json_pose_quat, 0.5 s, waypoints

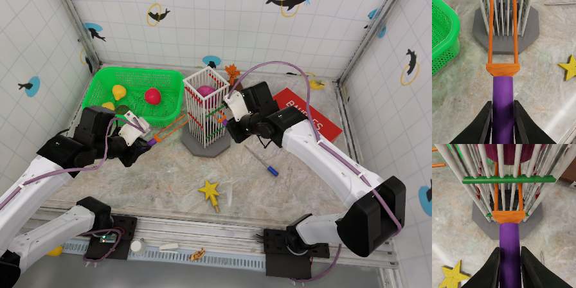R 291 -73 208, 46 45 -77, 70 -72 -1, 18. L 209 180 187, 52 -46 -72, -69 -72 -3, 18. Camera -156 -47 829, 52 2 -85, 8 -100 2
{"right": {"position": [0.291, -0.073, 0.208], "rotation": [0.132, -0.871, -0.352, -0.315], "gripper": 0.018}, "left": {"position": [0.209, 0.180, 0.187], "rotation": [0.127, 0.859, -0.349, 0.352], "gripper": 0.018}}

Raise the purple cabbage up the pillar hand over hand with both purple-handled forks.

{"right": {"position": [0.292, -0.073, 0.209], "rotation": [0.133, -0.872, -0.350, -0.316], "gripper": 0.000}, "left": {"position": [0.228, 0.167, 0.187], "rotation": [0.130, 0.868, -0.358, 0.319], "gripper": 0.000}}
